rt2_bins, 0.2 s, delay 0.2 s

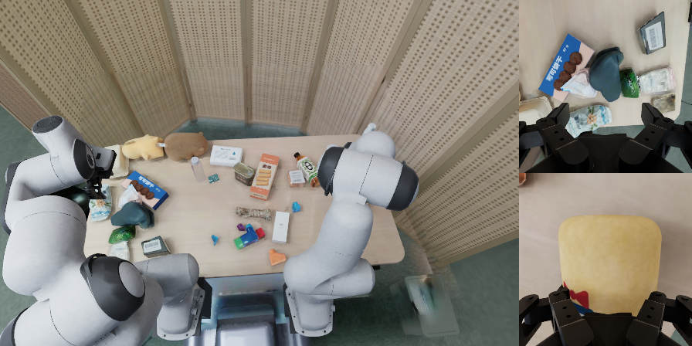R 414 -507 61, -3 -3 -100, 38 -92 2, 65. L 318 476 317, 1 3 -100, -100 2 -1, 85. Camera -150 -40 1165, 51 -2 -86, -2 -100 1

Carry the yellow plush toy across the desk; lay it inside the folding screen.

0 128 128 128 129 128 129 180 128 128 128 128 128 128 0
